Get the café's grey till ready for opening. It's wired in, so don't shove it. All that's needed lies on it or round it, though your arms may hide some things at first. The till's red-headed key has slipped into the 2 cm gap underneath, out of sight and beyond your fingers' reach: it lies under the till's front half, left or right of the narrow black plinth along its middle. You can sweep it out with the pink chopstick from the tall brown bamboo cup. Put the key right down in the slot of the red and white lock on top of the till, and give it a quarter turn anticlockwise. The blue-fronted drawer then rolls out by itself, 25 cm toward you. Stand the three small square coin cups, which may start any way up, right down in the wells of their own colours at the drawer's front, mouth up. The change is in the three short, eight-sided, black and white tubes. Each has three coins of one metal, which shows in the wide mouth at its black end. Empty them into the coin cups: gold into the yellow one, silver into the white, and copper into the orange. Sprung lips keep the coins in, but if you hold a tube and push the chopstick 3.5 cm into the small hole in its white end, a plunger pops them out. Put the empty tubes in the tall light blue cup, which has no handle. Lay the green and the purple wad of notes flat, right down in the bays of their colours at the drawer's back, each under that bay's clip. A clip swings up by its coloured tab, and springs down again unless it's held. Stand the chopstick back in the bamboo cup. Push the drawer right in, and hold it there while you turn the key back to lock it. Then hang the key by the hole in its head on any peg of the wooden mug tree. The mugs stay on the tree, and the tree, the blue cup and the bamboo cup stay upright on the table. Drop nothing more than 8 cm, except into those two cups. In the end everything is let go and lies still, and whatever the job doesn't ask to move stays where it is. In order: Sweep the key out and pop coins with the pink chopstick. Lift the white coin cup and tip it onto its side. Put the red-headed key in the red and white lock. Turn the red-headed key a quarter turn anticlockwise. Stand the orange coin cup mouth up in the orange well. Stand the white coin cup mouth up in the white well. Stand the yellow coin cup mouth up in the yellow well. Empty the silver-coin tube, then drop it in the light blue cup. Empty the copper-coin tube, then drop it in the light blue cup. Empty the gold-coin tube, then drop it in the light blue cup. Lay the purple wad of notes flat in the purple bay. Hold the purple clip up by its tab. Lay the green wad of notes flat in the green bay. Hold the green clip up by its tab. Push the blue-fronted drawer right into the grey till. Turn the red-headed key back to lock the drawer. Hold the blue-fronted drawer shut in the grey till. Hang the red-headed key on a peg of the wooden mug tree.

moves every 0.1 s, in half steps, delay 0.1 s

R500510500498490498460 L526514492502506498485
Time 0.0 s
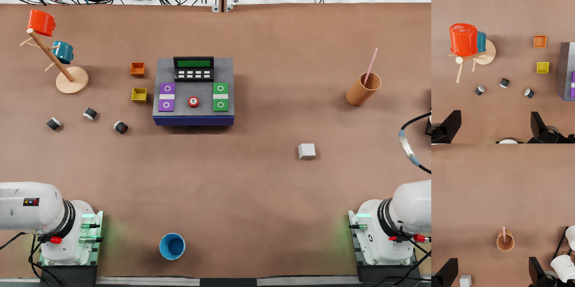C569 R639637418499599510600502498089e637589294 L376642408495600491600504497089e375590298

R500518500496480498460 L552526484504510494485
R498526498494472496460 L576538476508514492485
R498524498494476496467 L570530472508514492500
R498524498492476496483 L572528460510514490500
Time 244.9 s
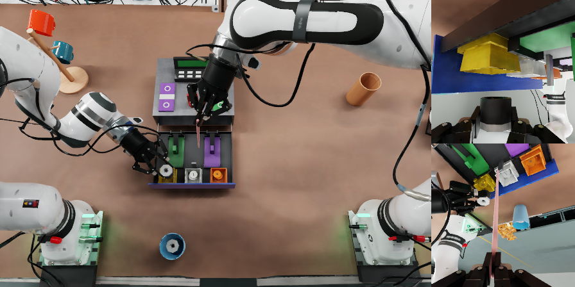C569 R487675330460568439587507451007e614599312 L460730311573527437565499576039e383600320

R586488528508478496493 L512448428510528506490
R586486530508478496493 L512456422510528506490
R590484532508476496493 L510462414510528506490
R600482536508474498493 L510462404510530506490
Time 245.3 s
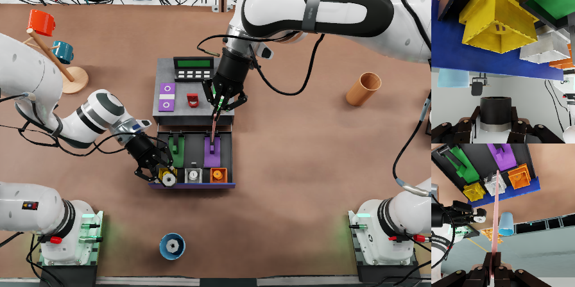C569 R499676335467570436592508462007e616598312 L463724301564530429574498567039e386596311

R584480532508478498493 L506468420508524504490
R586480534508478498493 L504470418510524504490
R590482532508476496493 L504474414510522504490
R600482534508472496493 L508474404510524504490
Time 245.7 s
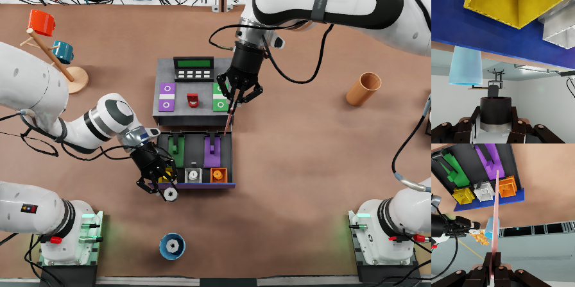C569 R510676339474571435596510473007e618598312 L465722289553533422583499556039e389593304

R584482530508478496493 L508478420508518504490
R586480532508478498493 L510482420510518502490
R590482534508476498493 L508486416510520502490
R602482536508474496493 L510492408512522502490
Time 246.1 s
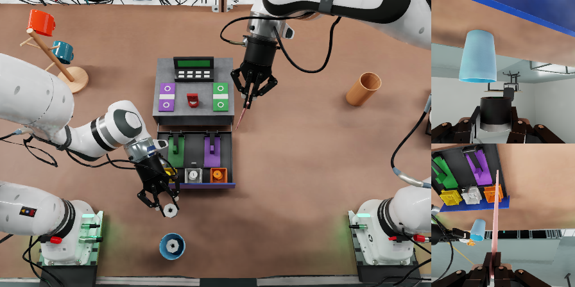C569 R521676344481573434598511485007e620598313 L466721276542535416589500545039e392592299

R586480530508478496493 L510494424512516502490
R588480530508478496493 L504500426512518502490
R592480532508476496493 L498506426512522502490
R604480534508474496493 L496512420512526502490
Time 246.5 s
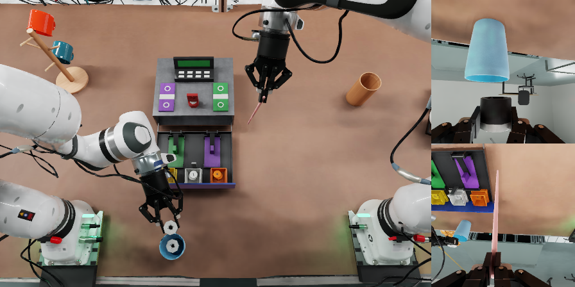C569 R532676349489575434599512497007e622598313 L466721264531538413594500534039e394591295

R586478530506480496493 L496510434512522502490
R588478530506478498493 L496516452510518502490
R594480532508476498493 L498524468508512502490
R604480534508474496493 L498532476506512500490
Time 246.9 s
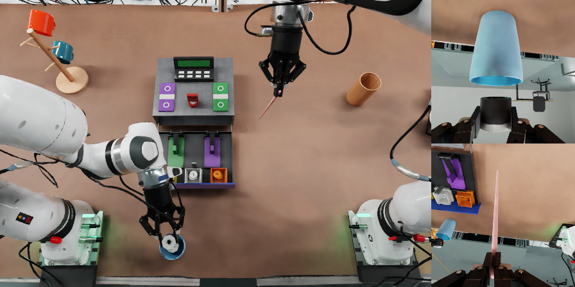C569 R544676353496576435599513509007e623597313 L465724255521542412597500524039e396591293

R588478526508480496493 L498528478502510500490
R590476526508480496493 L498518482498508500490
R594478528508476496493 L502508486498506498490
R606478532508474496493 L506502492498506496490
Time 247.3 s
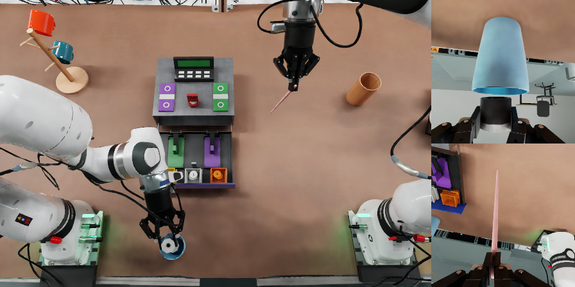C569 R555676358502578437597513520007e625597313 L464727253519544412598501521039e397592295

R588478524506480496493 L508500494500506496490
R590478524506480496493 L508500496500506496490
R596480526506478496493 L506500496500506496490
R608480528508474494493 L506500496500506496490
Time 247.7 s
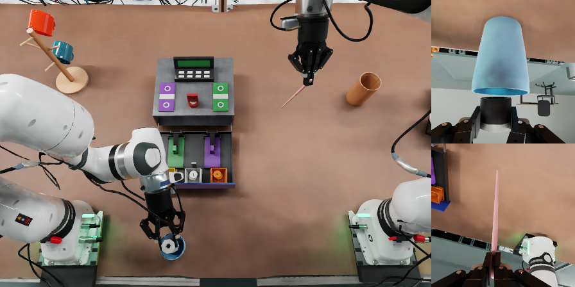C569 R566676363509580440594513532007e626596312 L464727252518544412598501521039e398593296

R590480520506480494493 L504500496
R592478518506480494493
R598480518506478496493
R610482520508474496493
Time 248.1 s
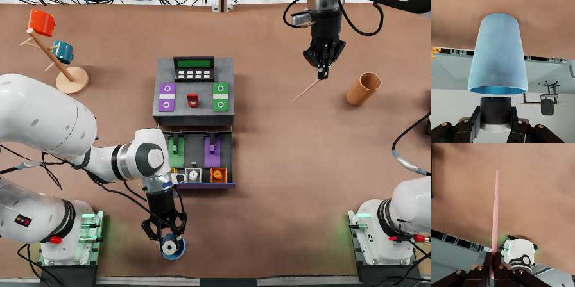C569 R577676368515581444589513543007e627595311 L465727251517544412598500518039e399593296

R594482512506480494493
R596482512506480494493
R600484514508480494493
R610484518508476494493
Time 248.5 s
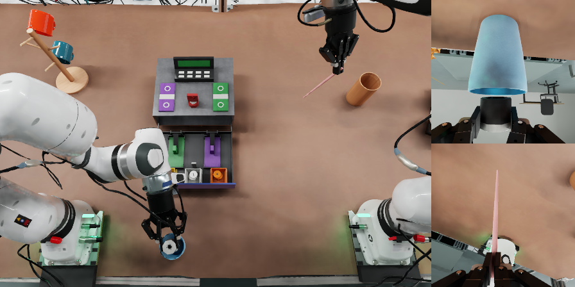C569 R589676372521583448584512553007e628594308 L465728252517543411598500518039e399593297

R592486512508482494493
R592486514508482496493
R596488516510478496493
R608488522510476496493
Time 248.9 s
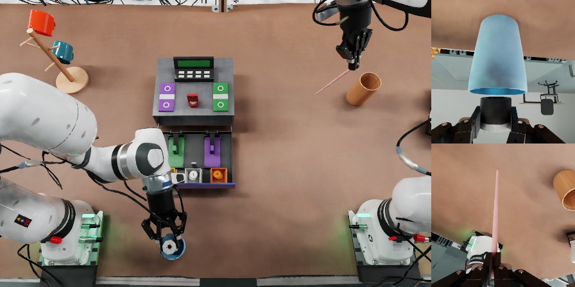C569 R601675376526584452577512562007e629593305 L465728252517543411598500518039e399593297

R590486514508480494493
R592486512508480494493
R596486514508478494493
R606486518510476496493
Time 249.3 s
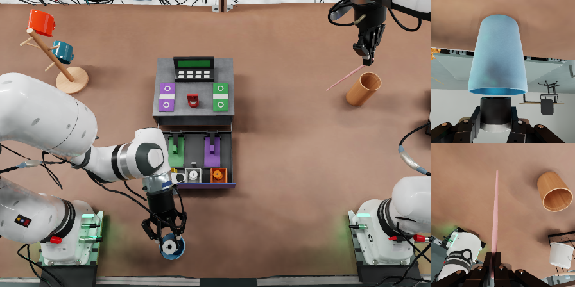C569 R612676380531585457569510571007e630592302 L465728252517543411598500518039e399593297

R590486512508482496493
R594484512508482496493
R598484512508480494493
R606484516510476494493
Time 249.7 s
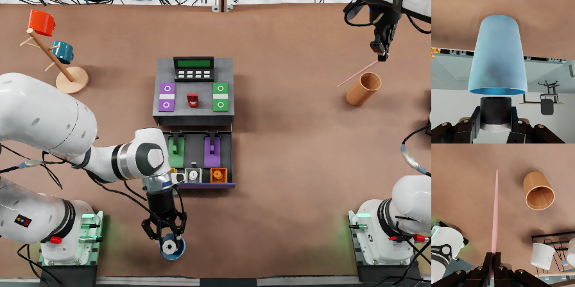C569 R624676384535586463561509579007e631590298 L465728252517543411598500518039e399593297

R588484508508482494493
R590484508508480494493
R594482510508478494493
R602484512508476494493
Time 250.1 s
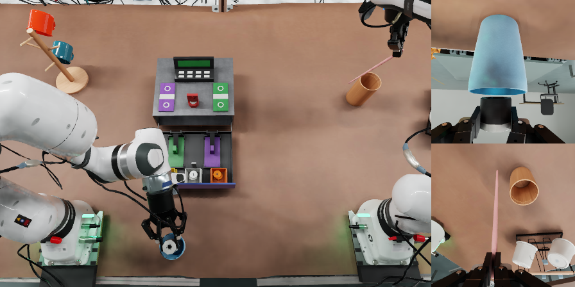C569 R636676388538588470552507585007e631589295 L465728252517543411598500518039e399593297

R588484506508482494493
R580482502506484494493
R570482502506486494493
R564482500506486494493
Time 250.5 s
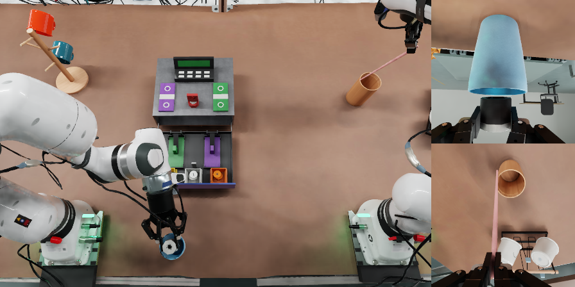C569 R646676391540588476543505590007e632589291 L465728252517543411598500518039e399593297

R560482500506488494493
R554482496504492494493
R548482494504494494493
R542482494504494494493
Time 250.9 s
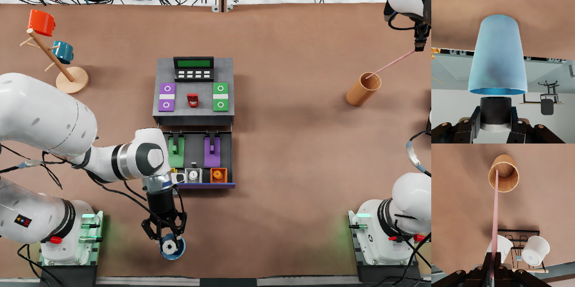C569 R652676393541589480537503593007e632588290 L465728252517543411598500518039e399593297

R540482494504494494493
R540482494504494494493
R540480494504494494493
R536480492504496494493
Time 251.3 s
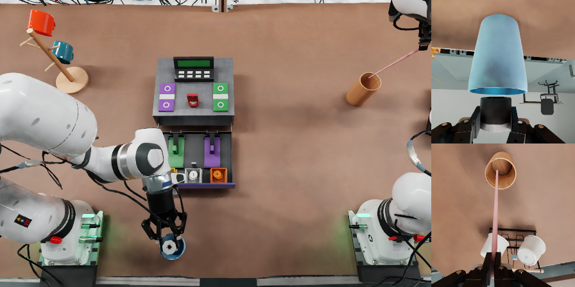C569 R655676394542589482534503594007e632588289 L465727252517543411598500518039e399593297

R530480490504498494493
R524482488504500494493
R522482488502500492493
R522482488502500492493
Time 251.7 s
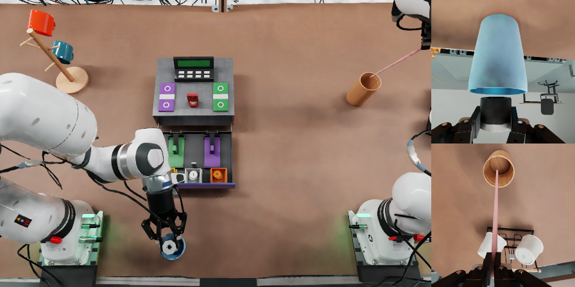C569 R657676395542589483533502594007e632588288 L465727252517543411598500518039e399593297

R520482488502500494493
R516484488
R512488490
R506494494
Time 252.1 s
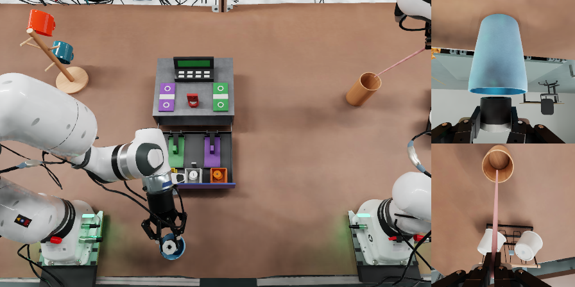C569 R659674393543589484533501594007e632588287 L465727252517543411598500518039e399593297

hold
hold
R498502504
R498502506
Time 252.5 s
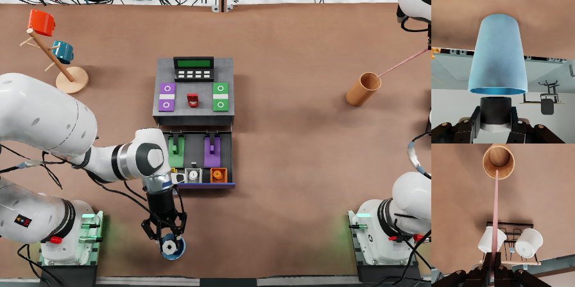C569 R660674392544588484533500594007e631588286 L464727252517543411598500518039e399593297

R498502506
R498502504
R498502504
R500502504
R500502504
R500502504
R500502504
R500502504
R500502504
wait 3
R500496502
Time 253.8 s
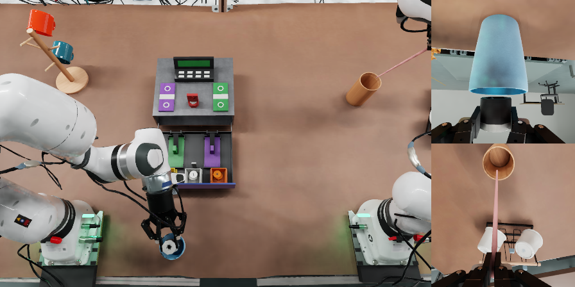C569 R660674393544588484533501594007e631588286 L464727252517544412598500518039e399593296

R500496502
R498496502
hold
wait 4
R498520500 L500500500500498500516
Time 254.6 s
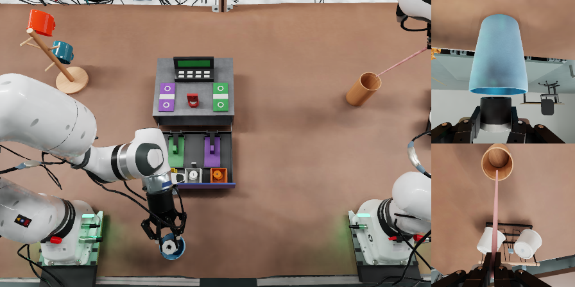C569 R660674393544588484533500595007e632588286 L464727252517544412598500518039e399593296

R496538502 L500500500500498500516
R494562504 L500472510500498500516
R492578506 L498444520500498500511
R494568502 L498446522
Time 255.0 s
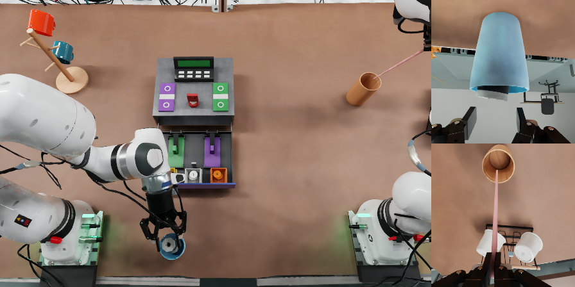C569 R659678394544588483532502595007e632588288 L464726252516542411598500518055e398592295

R492574500 L504462544512506488500
R488580500504504498493 L508484560522514478500
R488566498506504498493 L504496552518514478500
R486576496506504498493 L510498560518520472500
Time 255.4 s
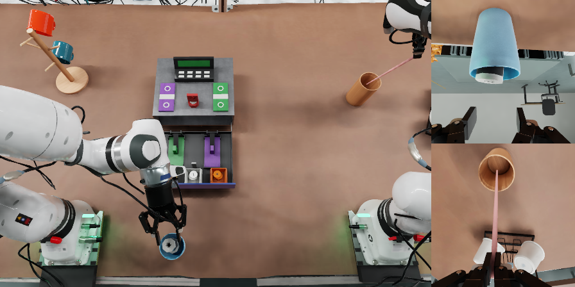C569 R658689395543589483532503595007e634589293 L465720257517546413599495516055e394590287

R484582496506504498493 L514498570520524466500
R486568496504502496493 L516500562516520470500
R484576496 L520500570518520468519
R482584498 L518502574520524464519
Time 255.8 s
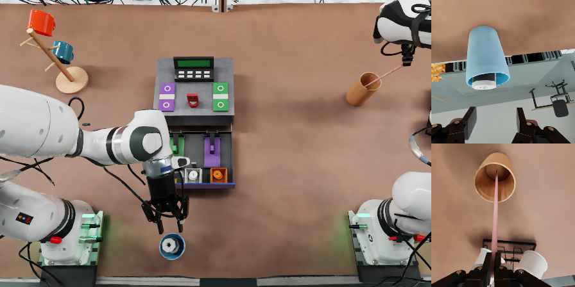C569 R657699396543588483532503595007e635590297 L466719264515552416598481506056e393589286

R484570496506504498493 L514504564518520470518
R490548494504504498493 L516504572520522468505
R494522492504504498493 L516504578524526466500
R496506492506504498493 L518504588528532460500
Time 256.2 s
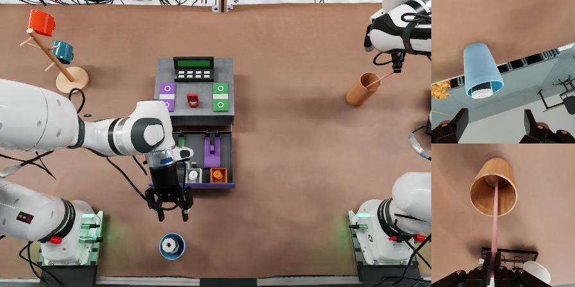C569 R655709396543588482532503595007e636591302 L468719271515557419594467494074e392589286

R496500494506504498493 L518504594528534458500
R496500494506504498493 L518504596528536458500
R498500492 L516504596528536460500
R500500490 L516504596528538462500
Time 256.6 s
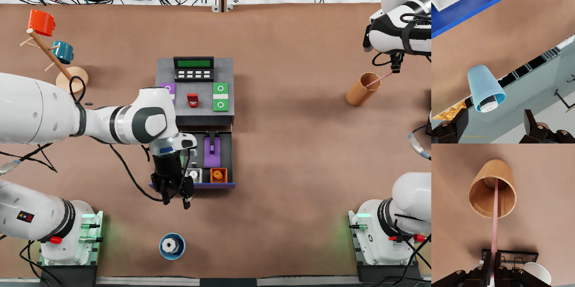C569 R655709397543589483533502594007e636591302 L470719282514564425584452474074e392589287

R502498490 L514504594528538462500
R504496492 L514506594528540462500
R504494494 L512506592528540462500
R502494498 L510506592528542464500
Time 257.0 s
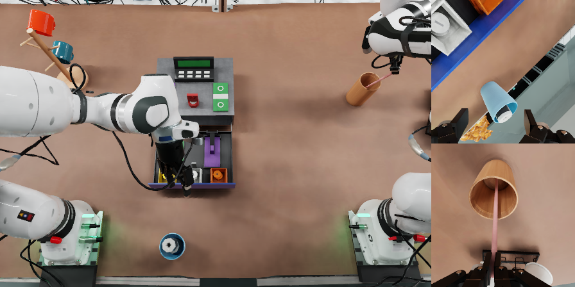C569 R654710396544588484533501594007e636591302 L471718294512572432568444453074e391589287

L508506592528542466500
L506506592526544466500
L504506594526546468500
L504506594526546468500
